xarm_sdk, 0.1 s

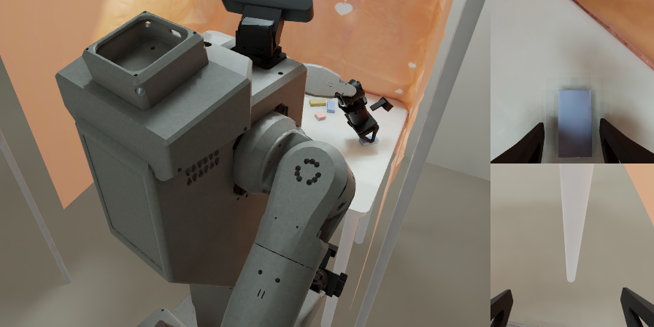R 239 -166 -192, 78 14 -61, 18 -98 0, 89. L 631 -40 26, 40 -26 -88, -55 -84 -1, 46. Base. Head 22 52. Camera -485 -475 912, 56 49 -67, 66 -75 0
right.set_servo_cartesian([238.8, -165.6, -191.8, -179.9, -52.2, 10.3])
right.set_gripper_position(844)
left.set_servo_cartesian([630.6, -40.3, 26.3, -179.6, -28.2, -33.5])
left.set_gripper_position(433)
base.move(0.0, 0.0, 0.0)
head.move(22.0, 51.8)

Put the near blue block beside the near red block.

right.set_gripper_position(843)
left.set_servo_cartesian([627.7, -39.1, 15.5, -179.3, -27.3, -33.9])
left.set_gripper_position(442)
